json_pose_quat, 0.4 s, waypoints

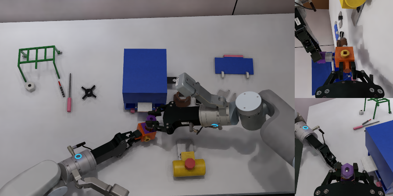R 518 -71 107, 18 91 -37, 94 -27 -21, 24. L 492 -25 50, 46 -86 -23, -16 17 -97, 16. Camera 114 -25 1039, 45 -4 -89, -9 -100 0
{"right": {"position": [0.518, -0.071, 0.107], "rotation": [0.403, -0.696, -0.450, -0.389], "gripper": 0.024}, "left": {"position": [0.492, -0.025, 0.050], "rotation": [0.132, -0.216, 0.753, -0.607], "gripper": 0.016}}

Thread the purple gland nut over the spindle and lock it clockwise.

{"right": {"position": [0.517, -0.071, 0.104], "rotation": [0.403, -0.697, -0.449, -0.387], "gripper": 0.000}, "left": {"gripper": 0.000}}
